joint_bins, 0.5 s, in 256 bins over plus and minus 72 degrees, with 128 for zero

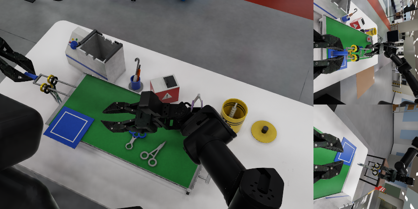R joints -59 -43 86 -85 -39 -21 49, 383 36 167, -20 92 -35, 94 28 21, 25. L joints -25 79 -42 -88 53 -16 -76, 382 281 232, -1 -91 -42, -100 1 -1, 14. Camera -14 -316 1007, 50 23 -83, 42 -91 0

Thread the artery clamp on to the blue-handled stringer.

102 124 136 117 161 138 150 69 128 128 128 128 128 128 128 0
